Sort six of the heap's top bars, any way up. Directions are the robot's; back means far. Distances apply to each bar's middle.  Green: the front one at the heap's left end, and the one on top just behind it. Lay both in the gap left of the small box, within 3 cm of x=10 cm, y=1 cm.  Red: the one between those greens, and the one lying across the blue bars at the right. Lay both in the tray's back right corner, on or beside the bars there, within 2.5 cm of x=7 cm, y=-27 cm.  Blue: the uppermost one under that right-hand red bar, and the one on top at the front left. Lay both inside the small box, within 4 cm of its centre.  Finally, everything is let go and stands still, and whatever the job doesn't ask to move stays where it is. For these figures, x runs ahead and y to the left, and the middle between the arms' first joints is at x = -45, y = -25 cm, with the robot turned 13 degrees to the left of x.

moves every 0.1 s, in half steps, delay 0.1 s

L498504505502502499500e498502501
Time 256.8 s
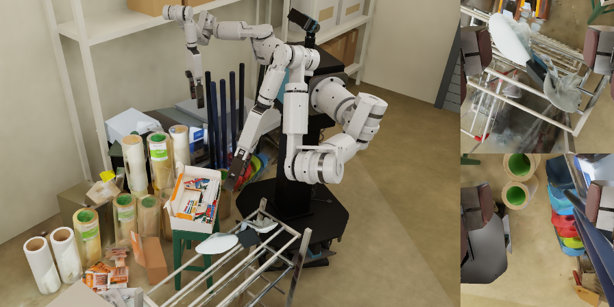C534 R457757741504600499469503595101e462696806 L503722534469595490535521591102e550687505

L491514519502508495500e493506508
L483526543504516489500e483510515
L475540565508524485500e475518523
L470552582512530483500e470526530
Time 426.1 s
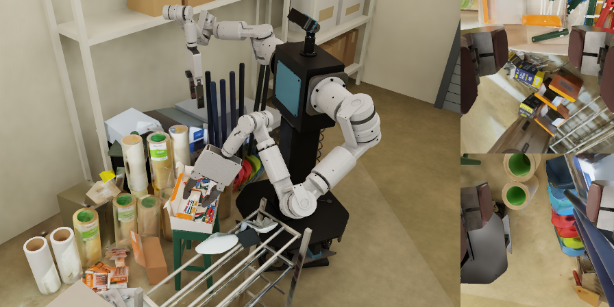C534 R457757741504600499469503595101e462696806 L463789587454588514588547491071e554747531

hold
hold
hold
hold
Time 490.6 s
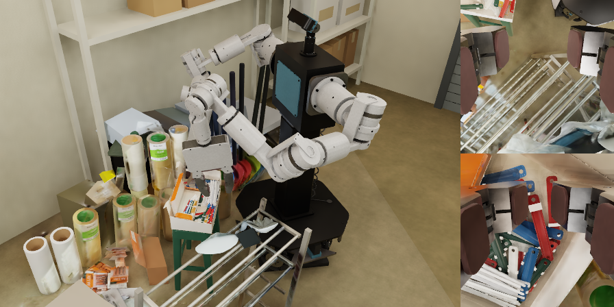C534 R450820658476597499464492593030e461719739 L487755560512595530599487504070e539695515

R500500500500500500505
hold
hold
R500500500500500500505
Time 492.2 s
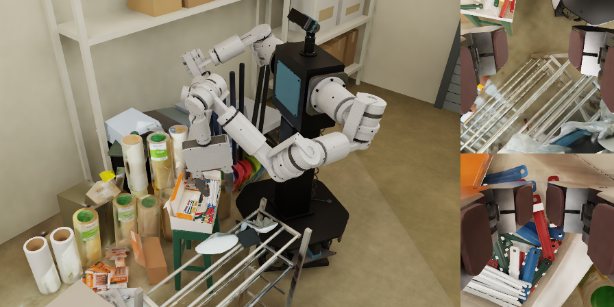C534 R450820657476597499464492593029e461719739 L487755560512595530599487504073e539695515

R501506497
R501506497
R501502497500500500508
hold
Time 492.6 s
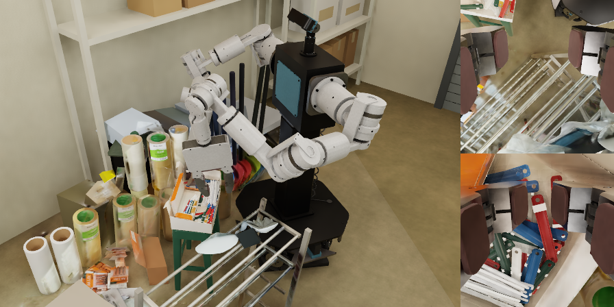C534 R451821657476597499464492593032e462720739 L487755560512595530599487504071e539695515

hold
R500500500500500500506
hold
hold
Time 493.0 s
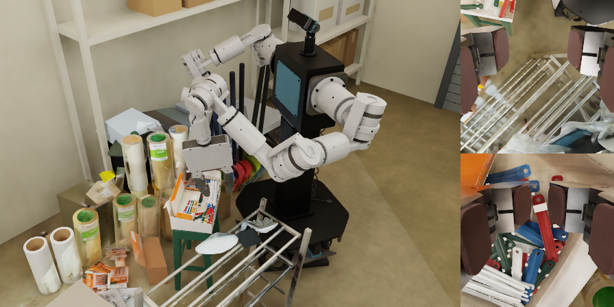C534 R451821657476597499464492593029e462720739 L487755560512595530599487504070e539695515

R500502500500500500505
hold
R500500500500500500506
hold
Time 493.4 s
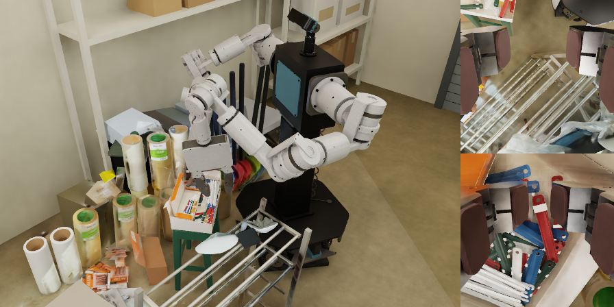C534 R451821657476597499464492593033e462720739 L487755560512595530599487504070e539695515

hold
R500500500500500500506
hold
L500500500500500500505
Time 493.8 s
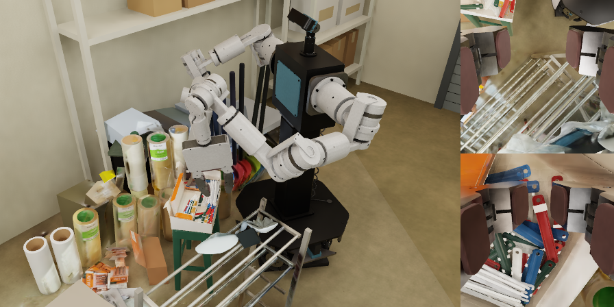C534 R451821657476597499464492593028e462720739 L487755560512595530599487504071e539695515

R500500500500500500506
hold
hold
R500500500500500500508
